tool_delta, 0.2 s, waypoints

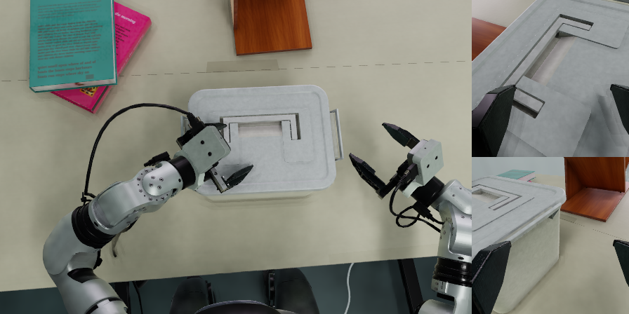R 231 766 245, -68 14 72, 74 9 67, 82. L -3 751 232, 72 48 50, 54 7 -84, 78. Camera 918, 0 96 28, 100 0 0

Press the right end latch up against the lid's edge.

R496501500497499497500 L495496506502501499501
